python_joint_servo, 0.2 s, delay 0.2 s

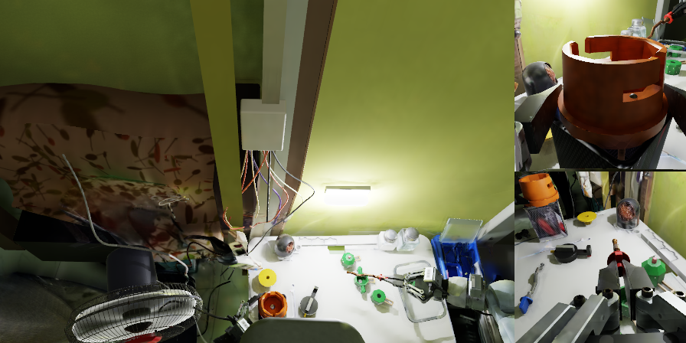R joints -85 17 24 85 53 23 -68, 343 -302 135, 26 89 -37, 96 -29 -1, 6. L joints 108 -70 -21 -114 -4 -21 29, 269 9 110, 67 -74 -8, -74 -67 0, 82. Camera 15 54 1300, 49 1 -87, 2 -100 0
right.servo_j([-1.486, 0.303, 0.415, 1.483, 0.921, 0.409, -1.179])
right.gripper.move(0.006)
left.servo_j([1.879, -1.218, -0.359, -1.984, -0.075, -0.360, 0.502])
left.gripper.move(0.082)

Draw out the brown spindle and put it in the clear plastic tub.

right.servo_j([-1.761, 0.318, 0.660, 1.425, 0.943, 0.463, -1.183])
right.gripper.move(0.000)
left.gripper.move(0.041)
